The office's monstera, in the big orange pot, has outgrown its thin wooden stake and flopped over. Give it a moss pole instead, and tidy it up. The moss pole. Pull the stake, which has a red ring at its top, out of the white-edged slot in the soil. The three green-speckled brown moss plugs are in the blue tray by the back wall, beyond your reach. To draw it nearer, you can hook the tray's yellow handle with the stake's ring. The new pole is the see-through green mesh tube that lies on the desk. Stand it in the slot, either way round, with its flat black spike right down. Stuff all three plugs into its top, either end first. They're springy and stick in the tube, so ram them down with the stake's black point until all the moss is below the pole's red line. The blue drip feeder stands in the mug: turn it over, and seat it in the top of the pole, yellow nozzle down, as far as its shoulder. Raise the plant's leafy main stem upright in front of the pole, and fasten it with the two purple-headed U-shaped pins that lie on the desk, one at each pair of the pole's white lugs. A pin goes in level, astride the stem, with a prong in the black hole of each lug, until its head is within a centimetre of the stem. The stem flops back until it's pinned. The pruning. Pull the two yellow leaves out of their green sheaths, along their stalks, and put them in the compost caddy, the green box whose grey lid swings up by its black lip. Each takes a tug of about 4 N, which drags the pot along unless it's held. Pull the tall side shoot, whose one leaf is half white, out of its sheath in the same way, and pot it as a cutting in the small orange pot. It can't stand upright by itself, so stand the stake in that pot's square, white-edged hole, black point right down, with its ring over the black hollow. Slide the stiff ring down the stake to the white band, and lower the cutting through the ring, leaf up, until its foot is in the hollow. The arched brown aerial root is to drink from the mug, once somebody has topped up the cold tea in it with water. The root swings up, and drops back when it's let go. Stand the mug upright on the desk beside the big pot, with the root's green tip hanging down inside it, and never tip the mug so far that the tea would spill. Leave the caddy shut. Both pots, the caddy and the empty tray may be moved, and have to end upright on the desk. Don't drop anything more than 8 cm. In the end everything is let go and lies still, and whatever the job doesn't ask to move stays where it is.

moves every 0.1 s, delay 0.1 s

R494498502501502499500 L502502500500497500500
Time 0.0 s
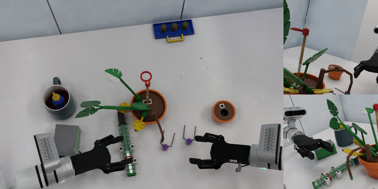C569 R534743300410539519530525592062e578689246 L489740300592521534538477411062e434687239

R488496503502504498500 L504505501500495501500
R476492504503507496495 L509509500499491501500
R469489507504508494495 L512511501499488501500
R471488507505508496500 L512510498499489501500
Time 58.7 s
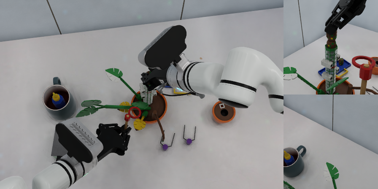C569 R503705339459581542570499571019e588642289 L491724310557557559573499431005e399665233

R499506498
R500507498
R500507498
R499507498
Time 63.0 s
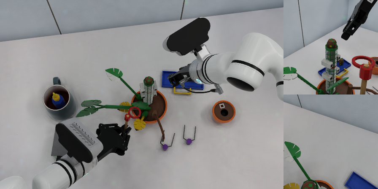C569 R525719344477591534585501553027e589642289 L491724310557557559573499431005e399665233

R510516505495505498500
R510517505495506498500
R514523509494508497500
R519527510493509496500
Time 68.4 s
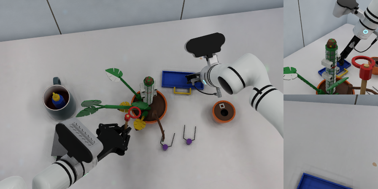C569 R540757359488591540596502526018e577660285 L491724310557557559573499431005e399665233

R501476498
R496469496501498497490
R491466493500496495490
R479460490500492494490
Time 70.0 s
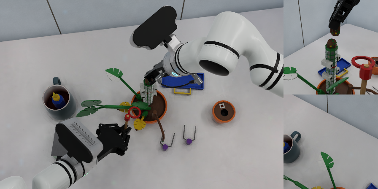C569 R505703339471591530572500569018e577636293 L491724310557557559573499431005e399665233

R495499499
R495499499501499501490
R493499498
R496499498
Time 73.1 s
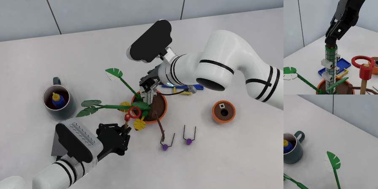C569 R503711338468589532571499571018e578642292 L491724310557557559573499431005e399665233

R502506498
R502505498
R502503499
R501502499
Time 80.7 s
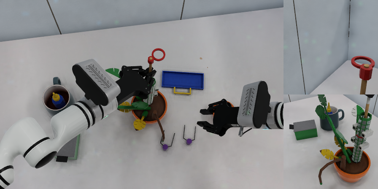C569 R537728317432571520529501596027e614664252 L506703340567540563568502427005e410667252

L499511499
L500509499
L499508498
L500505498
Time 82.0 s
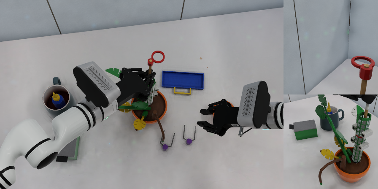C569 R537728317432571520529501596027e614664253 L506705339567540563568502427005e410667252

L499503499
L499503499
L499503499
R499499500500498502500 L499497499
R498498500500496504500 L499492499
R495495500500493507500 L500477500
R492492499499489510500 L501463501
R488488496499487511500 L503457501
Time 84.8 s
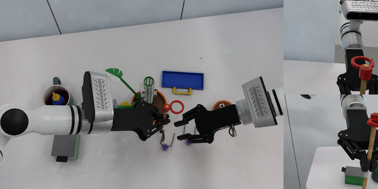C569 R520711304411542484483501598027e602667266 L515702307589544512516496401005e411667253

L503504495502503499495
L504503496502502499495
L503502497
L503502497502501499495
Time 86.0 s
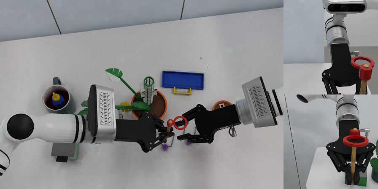C569 R520711304410542484483501598027e601667266 L517706302591542508509499400005e414671251

L501497503
L501498502
hold
hold
hold
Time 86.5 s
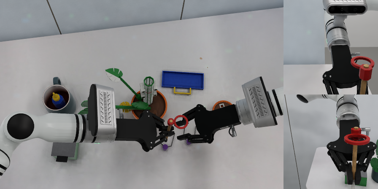C569 R520711304410542484483501598027e601668267 L517705303591541508509500400005e414671251

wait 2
R495503498501497501500
R489507497501495501500
R486507496500495501495
R488505497500496500495
R490505497500497500500
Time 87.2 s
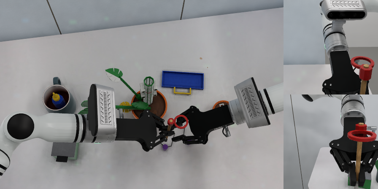C569 R516714303411541479477500597023e597668270 L517705303591541508509500400005e414671251

R492504498
R494504498500498500500
R495503499
R495502499
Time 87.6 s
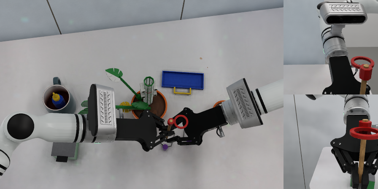C569 R513715302412541477474499597022e595668271 L517705303591541508509500400005e414671251

R495503499
R495503498
R496502498
R499501499500500500477
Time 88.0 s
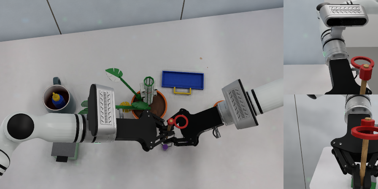C569 R511716302412541476474499596022e594669271 L517705303591541508509500400005e414671251

R500501500500500500477
R500501500500500500489
R500501500500500500495
R501501500500500500495
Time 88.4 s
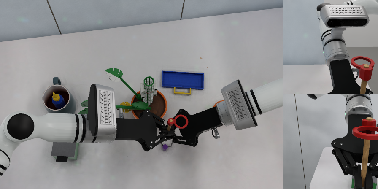C569 R511716302412541476474499596005e593669271 L517705303591541509509500400005e414671251

R501500500500500500495
hold
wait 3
L500500500500500500514
L500500500500500500513
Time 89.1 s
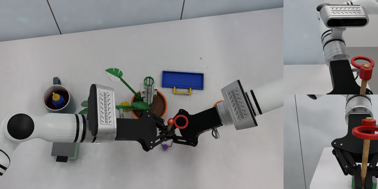C569 R511716302412540476474499596005e593669271 L517705303591541508509500400006e414671251

L499500500500500500510
hold
hold
hold
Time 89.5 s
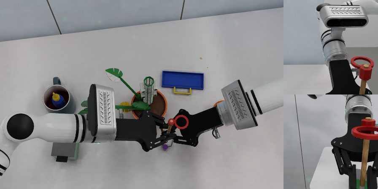C569 R511716302412541476474499596005e594669271 L517705303591541508509500400016e413670250

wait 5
L495498500
L490495499
R503502502500503500495 L478493499500498501506
R506503505500506500495 L468493499500497502506
R506503504500505500495 L476497500
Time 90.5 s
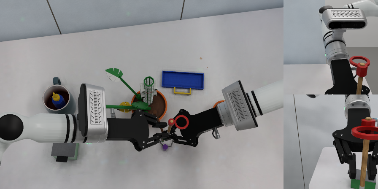C569 R512716302411540480477499597005e595670269 L509703303590542511511501401021e409669247

R509504507500507500495 L476504501500495503500
R513506511500511500495 L471508503500492504500
R515508511499512500495 L466511506501491504500
R515508511499512500495 L468512506501491505500
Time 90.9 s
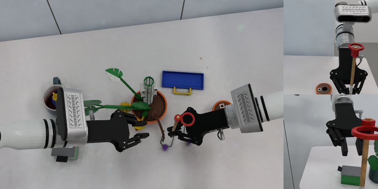C569 R516718306409540491489499599005e599672263 L498705304587546519520502402022e404667240

R515507512500513500495 L467515506500490505500
R517508512500514500495 L465516507501489505500
R512507507499509499495 L477511504500492504500
R511507507499509499495 L478511504500492504506
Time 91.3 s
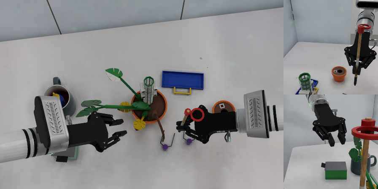C569 R521721310409540505506500600005e603674254 L486710306580551530533504406022e400667232

R513506510500511500495 L473513507501491505506e497502481
R517509511500513500495 L466517508500489506500e498502479
R510506507500508500495 L480511504500493503500
R509506507499509500495 L480511505499493503500
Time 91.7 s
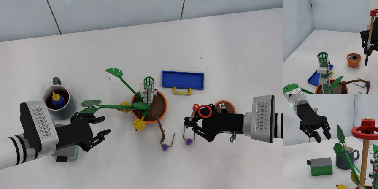C569 R527723314410540518520499598005e604676247 L476715309573556540544507411027e398667225

R512506510499512500495e496509480 L473513509499490504500
R516509510499513500495e495510476 L467516511499489506500
R509507505500508500495 L480510507499493504500
R509506507500508500495 L481509508499493503500
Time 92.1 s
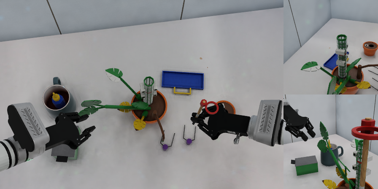C569 R531725317414541531534500594005e603679240 L466720313564561548555508417027e397666222

R512506510500511500495 L475513511498491504500
R515508511499513500495 L468516513497489505500
R509506506499509500495 L481510509498494503500
R510505507500509500495 L481509510497494503500
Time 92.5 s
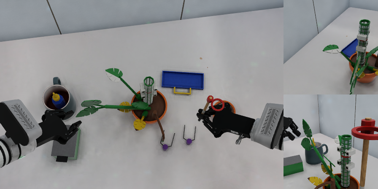C569 R536728321420541543547500588005e602680234 L455725317554565553565509424027e397665222

R512506510500511500495 L476511513495492503500
R515508511499513500495 L469513516496491503500
R509505507500508500495 L481508510498494502500
R511506508500509500495 L481507510496493501500
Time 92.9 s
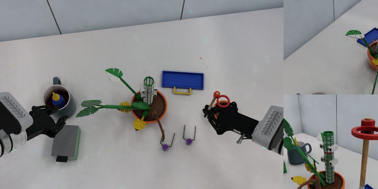C569 R541730325426541554559500581005e599682228 L445729322546570555573506432027e396663225

R514507511500513500495 L476509514494492500500
R515508511499514500495 L471511515494492501500
R517509512499515500495 L480507511495494500500
R518509513500515500495 L487504507497496499500
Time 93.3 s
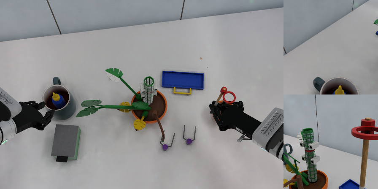C569 R547732330438542567573500568005e596684223 L435733326539574554580502440027e396663229

R514508510500512500495e484506490 L492502505498497499500
R510506508500510500495 L497501503
R509505508500509500495
R508505506500508500495
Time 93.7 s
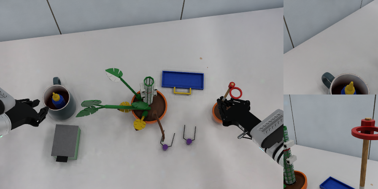C569 R553735334449542576583500556005e591685220 L433734328538575554581500442027e396662231

R507504505500507500495
R505503504499505501495e502499498
R504502503500504500495e505498499
R506501504500503499495
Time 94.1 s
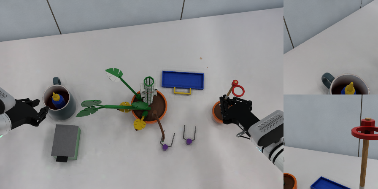C569 R555736336455542579587500549005e589686218 L433734328538575554581500442027e396662231

R505502503500503500495
R505502503500503500495
R504503503500504500495
R502502502
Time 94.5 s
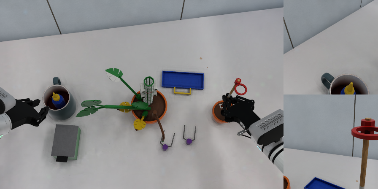C569 R557737337459542581589500545005e590686218 L433734328539575554581500442027e396662231

Re505498500
Re506497501
R502500501
hold
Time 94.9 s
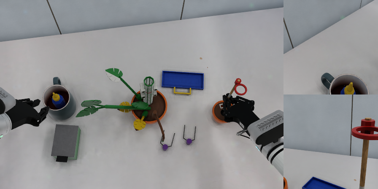C569 R557737337460542581590500544005e591685218 L433734328539575554581500442027e396662231

hold
hold
hold
R500501500
R500502500
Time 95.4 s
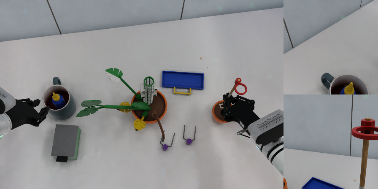C569 R557737337460542581590500544005e590685218 L433734328539575554581500442027e396662231

R499503500500499501495
R498504501
R498503501501499501495
R498503501
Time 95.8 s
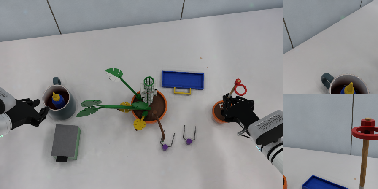C569 R557739337459541581589499546005e590686219 L433734328539575554581500442027e396662231

R498504501e503499503
R498504501e505499503
R502503501
R502504500
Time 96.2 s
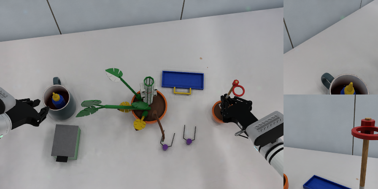C569 R556741337458541581589500546005e590686220 L433734328539575554581500442027e396662231

R500504500
R499505500
R499504500
R499503500
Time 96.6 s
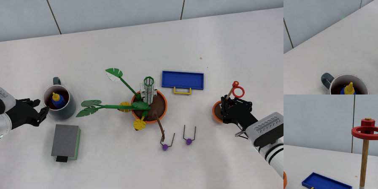C569 R556743337458541581589500546005e589686221 L433734328539575554581500442027e396662231

R499504500e503499503
R499505500e503499503
R502504500
R502504501
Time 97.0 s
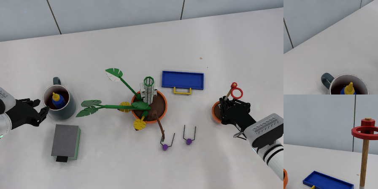C569 R556744337458541581589500546005e589687221 L433734328539575554581500442027e396662231

R500504501
R499505500
R499504500
R499504500
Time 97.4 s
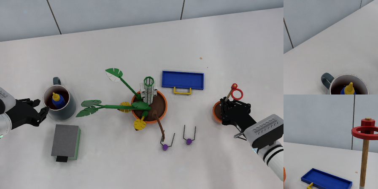C569 R557746337458541581589500546005e588687222 L433734328539575554581500442027e396662231

R499504501e502500503
R499504500e503499504
R501502500
R501502500
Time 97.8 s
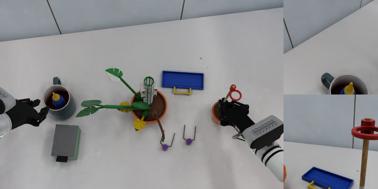C569 R556748337458541581589500546005e588687223 L433734328539575554581500442027e396662231

R501503501
R501502501
hold
hold
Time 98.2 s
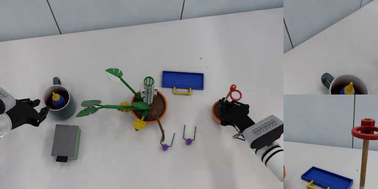C569 R556748337458541581589500546005e588687223 L433734328539575554581500442027e396662231

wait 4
R500500500
hold
hold
hold
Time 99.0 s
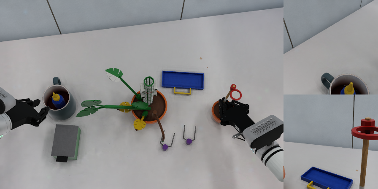C569 R556748338458541581589500546005e588687223 L433734328539575554581500442027e396663231

hold
R500500500500500500517 L502502502502500498500
R500500500500500500517 L504504505504500497500
R500500500500500500514 L507508511508499494500
L511511516512499491500
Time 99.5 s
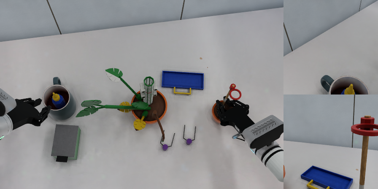C569 R556749337458541581589500546021e588687224 L434735331542570558580502440027e399667230

L514514514510498490500
L516514513507498491500
R502499496 L513511513505499495500
R505499491e507496493 L512509512502499497500
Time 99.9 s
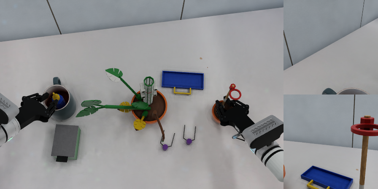C569 R556748337458541581589500546021e589687223 L439741336547558567581501442027e407675231

R514496484499498500500e518491489 L508505509
R524492480497497499500 L504502507
R529485484494493497500 L501501504500500499472
R528480490492490497500 L500499502500500500472
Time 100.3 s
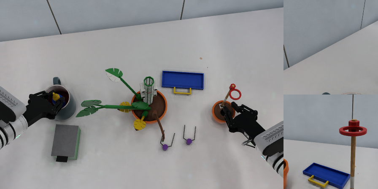C569 R562745330454545577587504550021e598681221 L441742339547557567581500442019e410677233

R524482498495492496500 L500499501500500500482
R515478502493492494500 L499499500501500500482
R509471503489491494500 L498500500501500500482
R514471508494493492500e531464523
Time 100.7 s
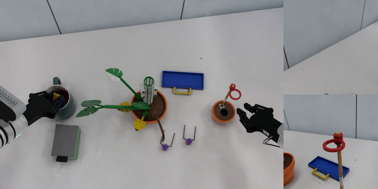C569 R569736329448556564581508558021e615667227 L441742339548557567581500442019e410677234

R509473509494495492500e524462524
R498471506490495492500
R500467512493495491500
R499467514496499490500
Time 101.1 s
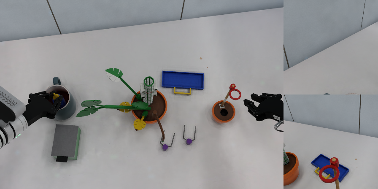C569 R570725332451568554579508561021e625648239 L441742339548557567581500442019e410677234

R493468511494504491500
R492467513498502491500e500457528
R494474513503504492500e498476515
R494489504502505496500
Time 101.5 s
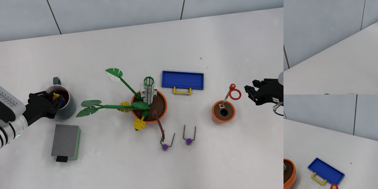C569 R567715335462576553585506552021e627633249 L441742339548557567581501442019e410677234

R490486504504506496500
R494490503502506498500
R491496500507505499500
R493501497509512502500
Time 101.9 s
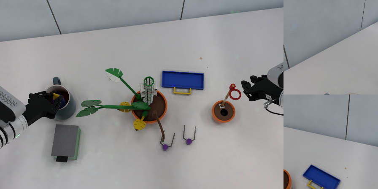C569 R565711336470573561590501544021e625637248 L441742339548557567581501442019e410677234

R489505493512512503500
R491508493512511504500
R493507494507508504500
R494505495506506503500
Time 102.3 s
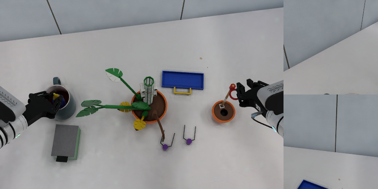C569 R562712334476563574595498532021e622656238 L441742339548557567581501442019e410677234

R495503496506504502500
R494504495505504503500
R495502497505503503500
R495502497504503503500
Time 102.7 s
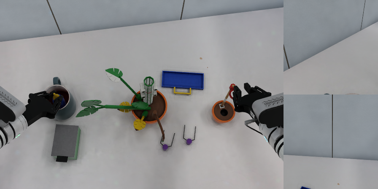C569 R560713333479555581597499526021e615668228 L441742339548557567581501442019e410677234

R497503497504503502500
R496503498505503502500
R497503498503502501500
R498502499
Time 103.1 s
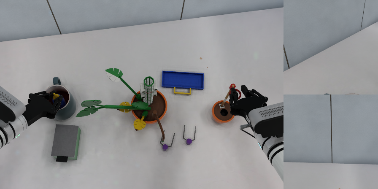C569 R559714332481550584598500522021e610673222 L441742339548557567581501442019e410677234

hold
hold
hold
R498502503500499500500
R496503507500498500500
